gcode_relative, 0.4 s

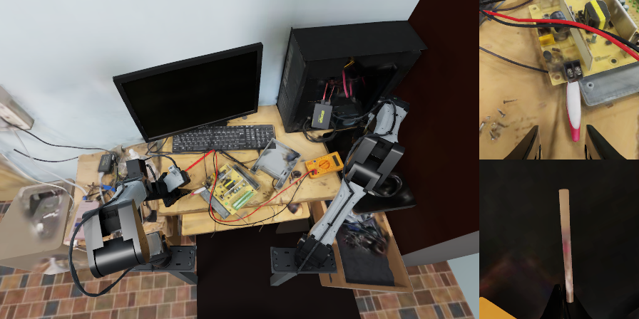R 387 -475 82, 2 -1 -100, -45 -89 0, 2. L 231 172 59, 40 -66 -63, -88 -47 -6, 32. Camera -145 -8 893, 51 -1 -86, 1 -100 2

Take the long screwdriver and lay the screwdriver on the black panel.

T1 G91 G1 X2.8 Y-3.1 Z-16.2 A1.1 B1.8 C0.8 S0.0
T2 G91 G1 X0.7 Y0.0 Z-7.6 A-0.1 B0.2 C-0.1 S31.3
